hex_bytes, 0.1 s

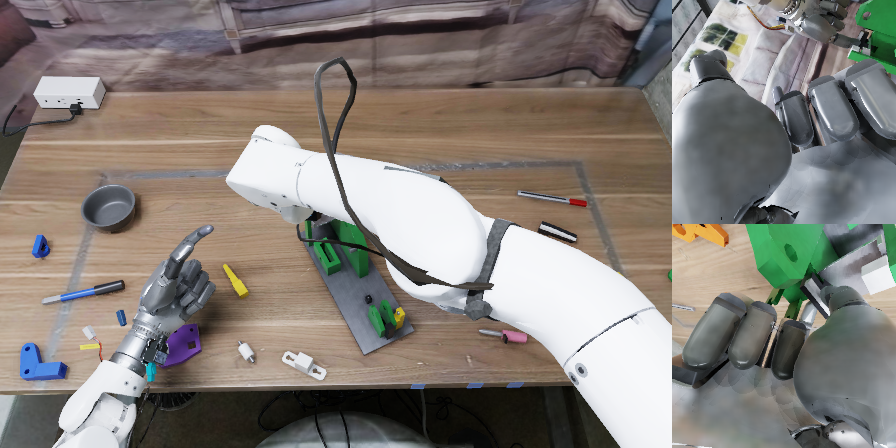R 2 775 585, 0 100 1, -79 0 -61, 8, tips -37 -153 232, -37 -172 232, -14 -141 137, 7 -140 130, 21 -146 122. L -206 678 431, 74 -61 27, 19 57 80, 60, tips -67 136 221, -67 208 221, -25 149 131, -6 151 126, 10 156 118. Camera 877, 0 82 57, 100 0 0

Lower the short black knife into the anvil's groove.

80080081A800800800FFF800800800800800800800800800800800800800800800800800800800800800572800800800800800800800800800800800800800800800
